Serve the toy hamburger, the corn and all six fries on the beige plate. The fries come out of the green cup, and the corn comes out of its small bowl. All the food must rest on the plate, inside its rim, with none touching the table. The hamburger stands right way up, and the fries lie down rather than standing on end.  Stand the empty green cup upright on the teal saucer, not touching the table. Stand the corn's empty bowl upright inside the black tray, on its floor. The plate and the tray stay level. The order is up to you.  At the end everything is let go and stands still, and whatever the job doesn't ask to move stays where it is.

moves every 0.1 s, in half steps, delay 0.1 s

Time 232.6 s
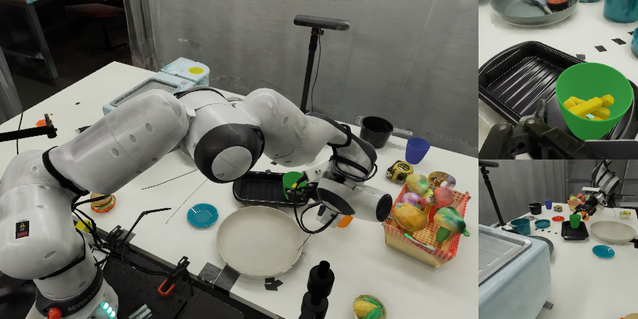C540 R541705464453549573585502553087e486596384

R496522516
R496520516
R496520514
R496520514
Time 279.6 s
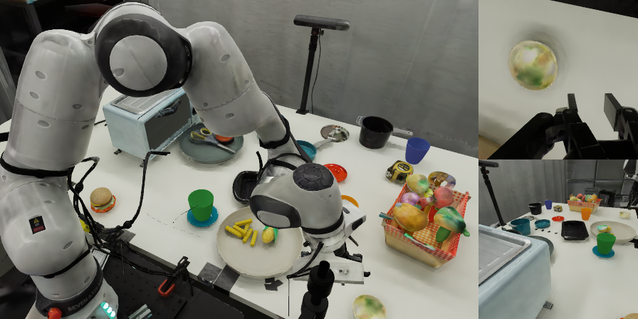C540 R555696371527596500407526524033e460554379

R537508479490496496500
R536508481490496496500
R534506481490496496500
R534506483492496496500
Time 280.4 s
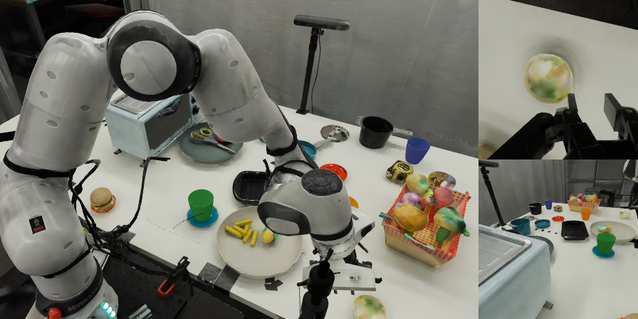C540 R560698366528596495407528522033e463557380

R520502497496498498500
R518502498
R516502500
R514502500
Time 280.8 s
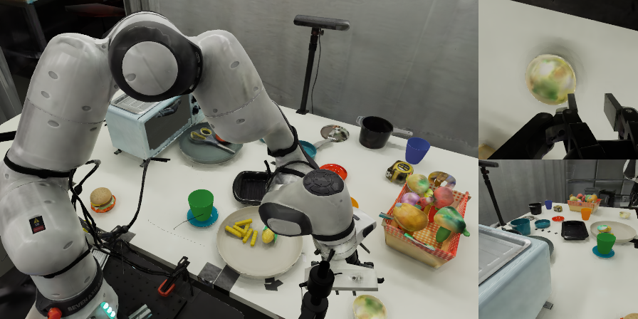C540 R561698365529596495406529520033e464558380

R510504500
R506502500
hold
hold
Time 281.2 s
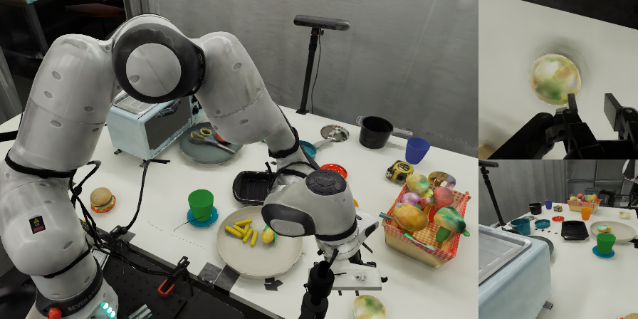C540 R562698365529596494406529520033e465559381

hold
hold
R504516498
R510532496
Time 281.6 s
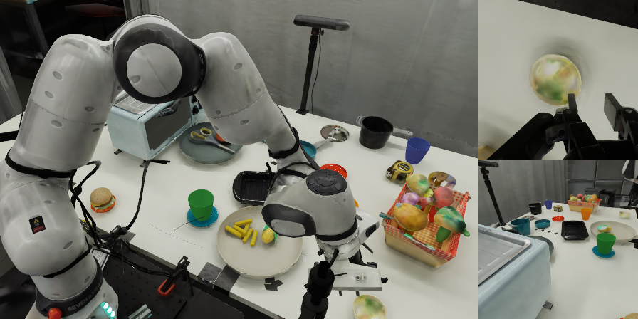C540 R563698365529596494407529520033e465559381

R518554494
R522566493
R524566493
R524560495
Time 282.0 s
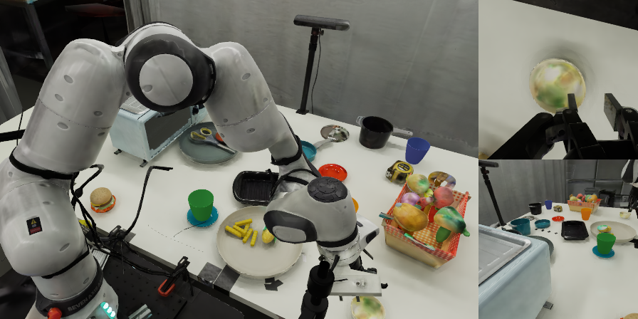C540 R564704364528596493407529521033e469563381

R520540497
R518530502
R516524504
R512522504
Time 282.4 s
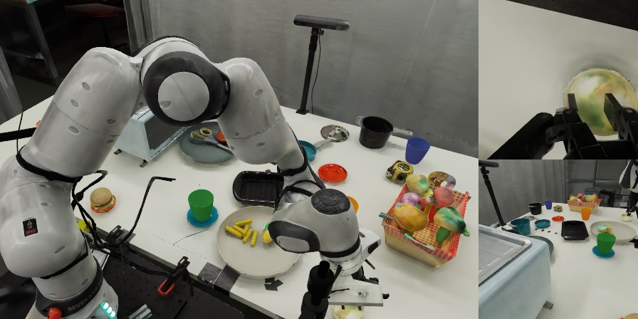C540 R566711363528596492407529521033e473568380

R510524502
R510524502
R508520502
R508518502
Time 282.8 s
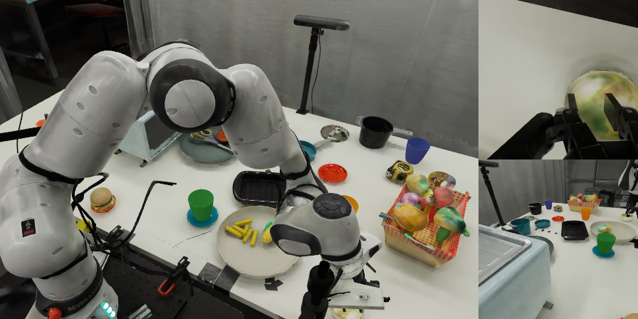C540 R567714363528596492407529521033e475571380

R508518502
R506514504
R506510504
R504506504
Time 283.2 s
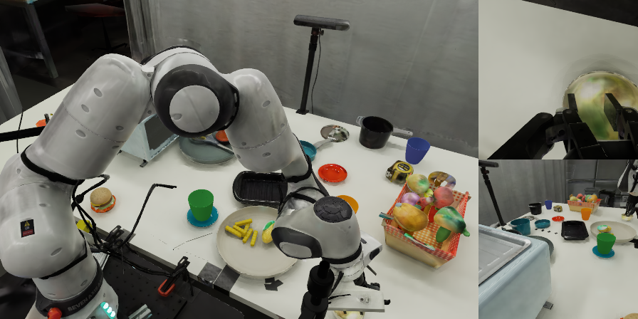C540 R568716363528596492407529521033e476572380

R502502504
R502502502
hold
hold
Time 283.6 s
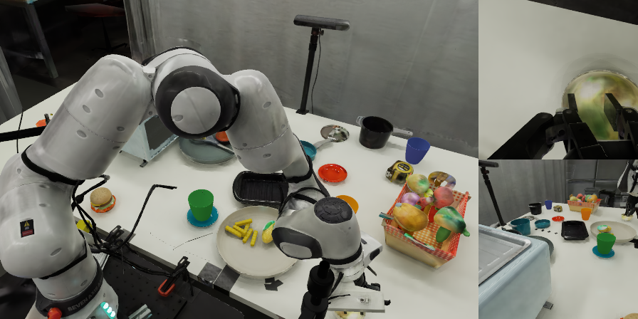C540 R568716363529596493407530521033e477573380

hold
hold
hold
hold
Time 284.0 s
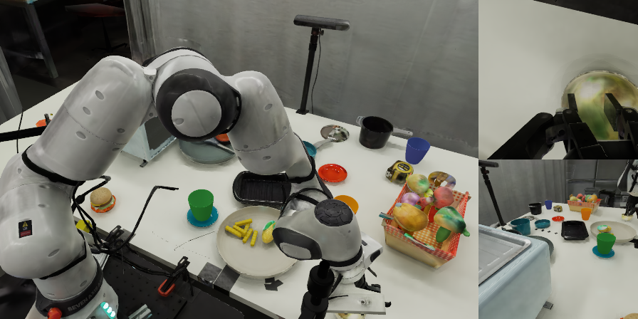C540 R568716363529596494407530521033e477573379

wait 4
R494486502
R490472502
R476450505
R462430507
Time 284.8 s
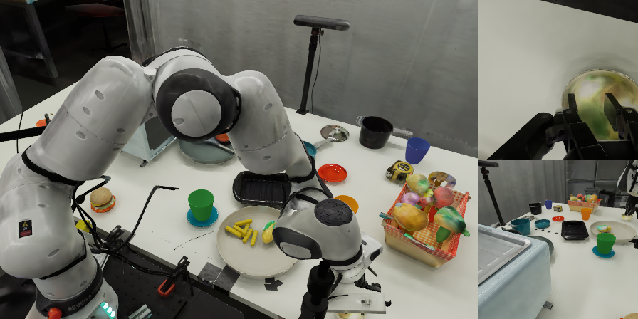C540 R569715363530595494407530520033e476571379

R430436514
R408450518
R408466516
R422492510
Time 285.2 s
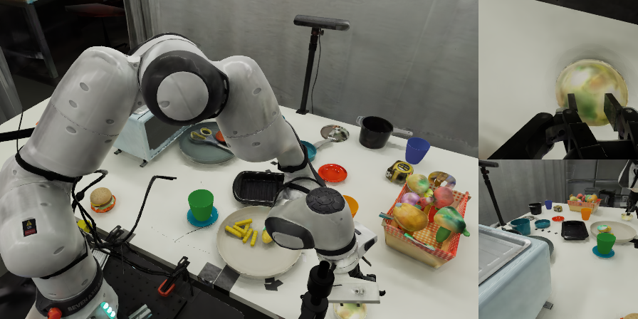C540 R562709366530595494407531520033e472566380

R442510506
R458514503
R476516497
R488516494
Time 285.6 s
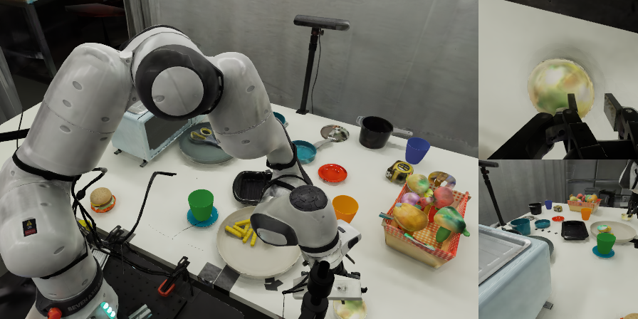C540 R556711367529595494407530520033e470564380

R496518492
R498520494
R502522496
R504518498
